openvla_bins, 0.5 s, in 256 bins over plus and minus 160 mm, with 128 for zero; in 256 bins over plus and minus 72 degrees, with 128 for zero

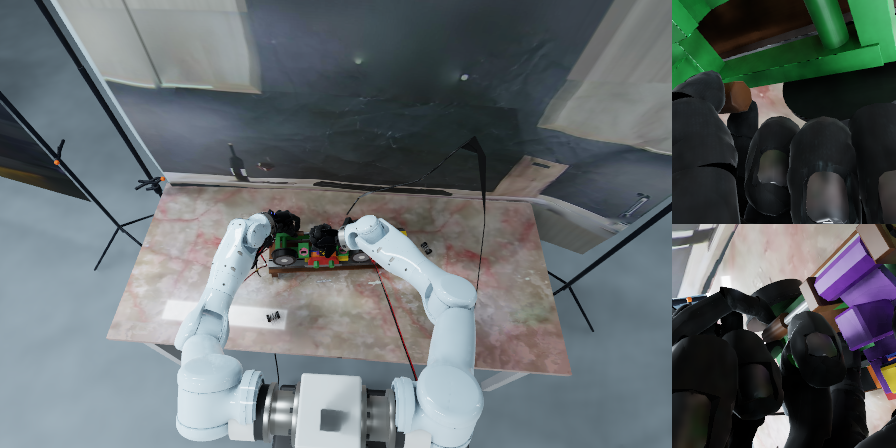R -47 61 1296, -4 5 100, 100 -1 4, 25, tips -30 -124 201, -5 -158 188, -6 -127 125, 12 -123 117, 18 -112 91. L -137 31 1313, 70 50 51, -6 -67 74, 12, tips -1 134 207, 11 145 192, 4 121 123, 13 120 110, 29 119 94. Camera 1274, 0 -54 -84

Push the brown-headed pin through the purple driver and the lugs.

128 128 128 128 128 128 74 128 128 128 128 128 128 128 128 128 128 128 128 128 128 128 138 127 129 128 128 128 0 128 128 128 128 128 128 128 128 128 128 128 128 128 128 128
